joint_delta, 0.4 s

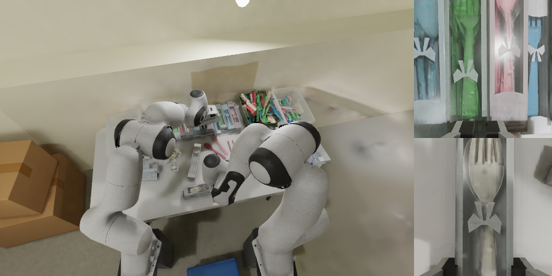R joints 22 15 18 -157 -27 170 10, 266 -29 47, 1 0 -100, 98 20 1, 37. L joints -20 45 -5 -94 -2 141 13, 631 9 66, 1 -10 -99, 18 -98 10, 9. Camera -164 -18 1148, 55 1 -84, -1 -100 -2

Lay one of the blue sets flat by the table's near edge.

R487490524500528483491525 L440437540406537500435553
